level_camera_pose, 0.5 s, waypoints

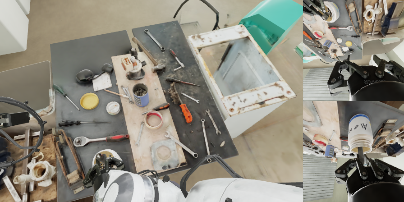R -175 677 118, -35 64 68, -89 1 -46, 24. L -375 462 187, -5 88 47, -99 0 -12, 88. Camera 843, 0 89 46, 100 0 0
R456669279465564568411501454024 L406615297495588547401500488088

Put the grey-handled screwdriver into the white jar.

R456669280465565567411500454038
